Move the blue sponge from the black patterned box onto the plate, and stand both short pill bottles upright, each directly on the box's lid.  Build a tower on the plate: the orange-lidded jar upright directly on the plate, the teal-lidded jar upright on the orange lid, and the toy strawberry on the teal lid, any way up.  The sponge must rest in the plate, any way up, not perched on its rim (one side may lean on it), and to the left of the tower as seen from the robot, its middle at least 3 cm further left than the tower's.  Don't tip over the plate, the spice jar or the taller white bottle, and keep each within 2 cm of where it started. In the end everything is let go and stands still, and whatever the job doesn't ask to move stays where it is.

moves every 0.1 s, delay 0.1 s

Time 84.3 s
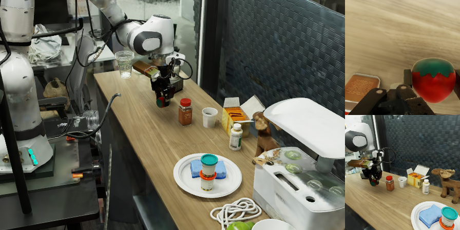C530 R490670566500600498440502580044e408533519

R505487469
R506486467
R506486466
R508485461
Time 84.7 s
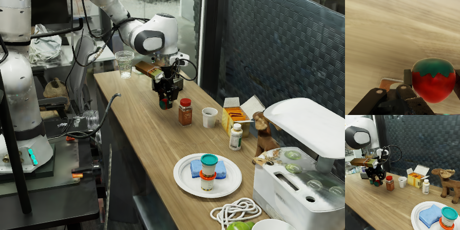C530 R494666555500600498440502580044e406532516

R506488469
R507488467
R507488466
R509487461
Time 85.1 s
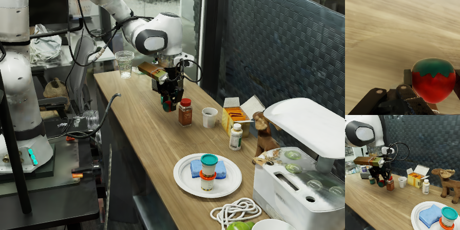C530 R497663545500600498440502580044e405531513

R507489470
R508488469
R509488468
R512487462
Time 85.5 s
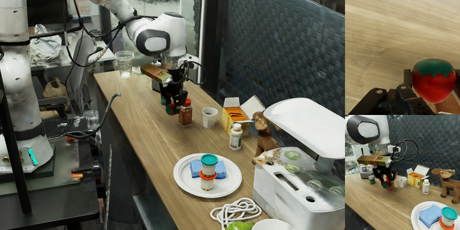C530 R500660534500600498440501580044e404530510

R510489471
R512489469
R514488468
R516487463
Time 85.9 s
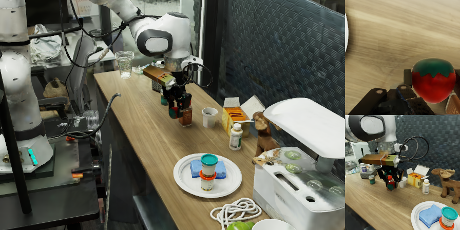C530 R503658523500600498440501580044e403529507

R514489471
R514490470
R515490468
R517490463
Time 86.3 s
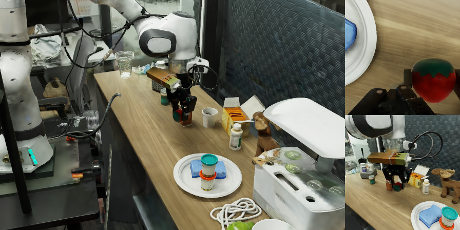C530 R507655512500600498440501580044e404529505

R515492471
R516494469
R518495468
R521495462
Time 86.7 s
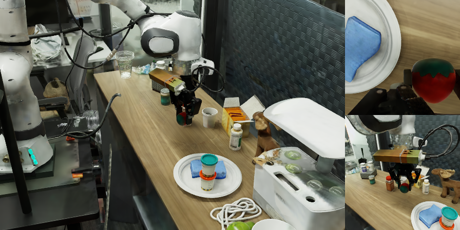C530 R509652502500600498440501580044e404530503

R519498471
R520499468
R521499467
R523498461
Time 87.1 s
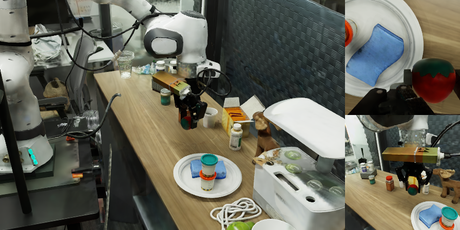C530 R513649491500600499440501580044e406530501

R520499469
R521500468
R522501466
R524501461
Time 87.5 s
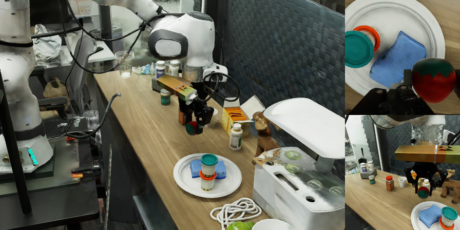C530 R517648481500600499440501580044e409532500

R520502469
R521504469
R520506472
R520507472
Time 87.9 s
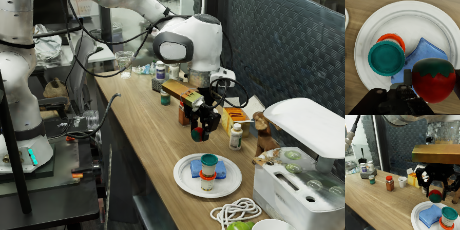C530 R520647471500600499440501580044e413534498

R518507476
R517510480
R515512485
R514513489
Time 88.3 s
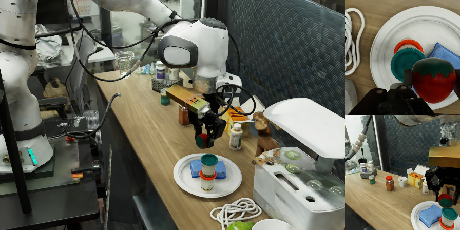C530 R523648464500600499440501580044e417536496

R512513491
R512511492
R511512494
R510512496
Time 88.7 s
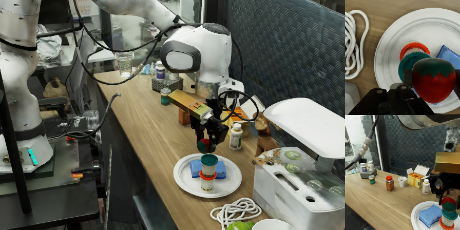C530 R524651462499600499440500580044e419537496

R510514497
R510512498
R511509497
R511507497501498497490
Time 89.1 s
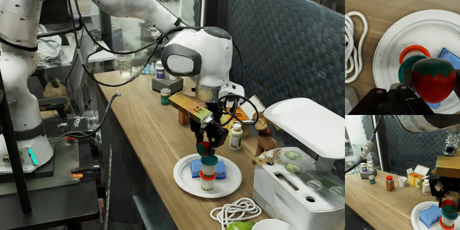C530 R523653462497600499440499580044e420538496

R511505497501498497490
R511505497501499497490
R511505497501499497490
R510505497
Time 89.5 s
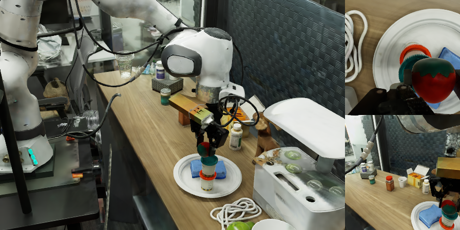C530 R524653462498600500439499580044e421539495

R507505498
R505503499
R503501501
R501499502
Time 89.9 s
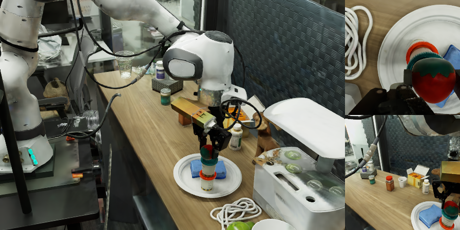C530 R526655461500600500439500579044e422540495

R500498502
R499499501
R498499500
R498499500
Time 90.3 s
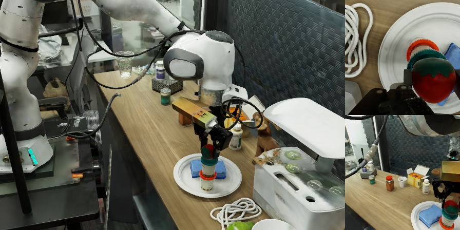C530 R527655461500600500439500579044e422540495

R498499500
R498499501
R498499501
R498499501
R499501502
R499504503
R499504503
R499503502
R499504501499500500526
R499504501499500500526
R499503501499501500526
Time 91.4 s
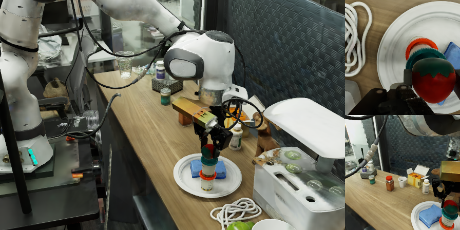C530 R527655462500600500438500579052e422540495

R499503500499501500518
R499503500499501500509
R499502500
R499495500
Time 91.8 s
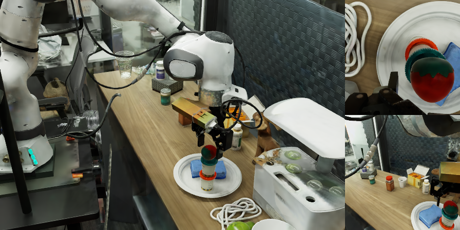C530 R526655462500600500438500579070e422540495

R500487500
R500474500
R500462500
R494456499500500501510
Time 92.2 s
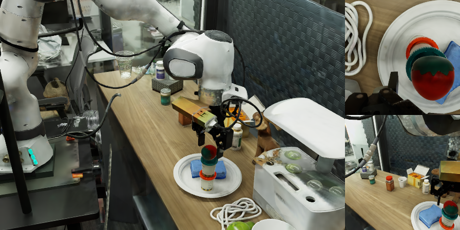C530 R527652462502600500439501579070e421539495

R487455497500500502510
R482464495500500503511
R480474494499500503500
R480483494499500503500
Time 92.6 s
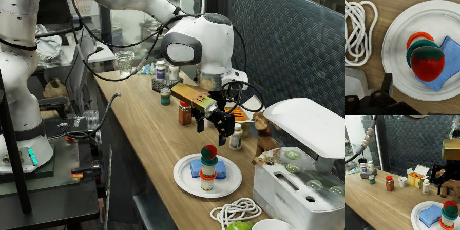C530 R526642461503600500439502579083e417536495

R480489495499500503500
R480491496500500503500
R482492497500500503500
R483489498
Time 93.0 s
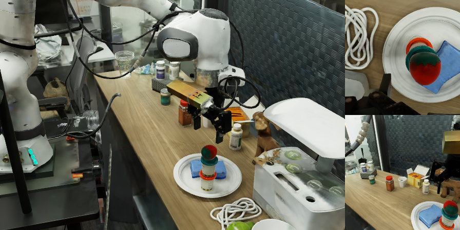C530 R524641460502600500439502579083e414535495

R483487498
R485488498
R486489498
R488492498
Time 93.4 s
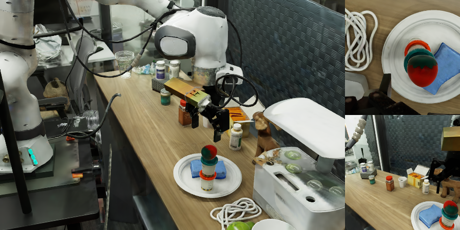C530 R522639459503600500439502579083e413534495

R489493499
R489494499
R489494499
R491494499
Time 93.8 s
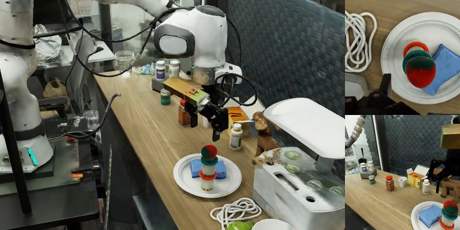C530 R521638459501600500439501579083e412533495

R494495499
R497497500
hold
hold
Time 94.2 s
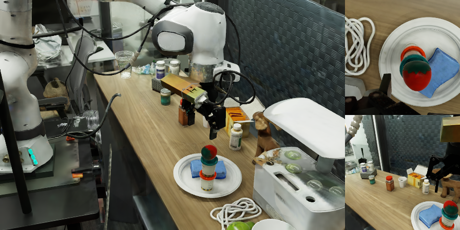C530 R519637459500600500439500579083e411533495

R501502501
R501502500
R502501500
R502501500
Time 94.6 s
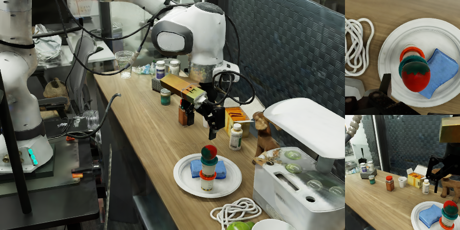C530 R519637459500600500439500579083e411533495

R502501500
R502501500
R502501500
R502501499
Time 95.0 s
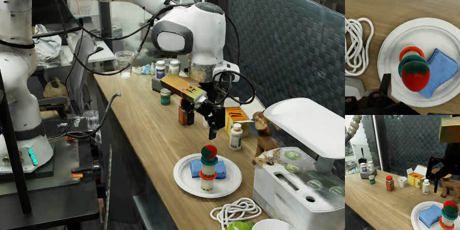C530 R519637459500600500438500579083e411533495

R502501499
R502501499
R502501499
R502501499
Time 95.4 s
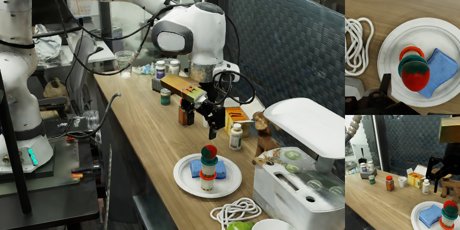C530 R519637459500600500439500579083e411533495

R502501499
R502501499
R502501499
R502500499
R502500500
R502500500
R502500500
done
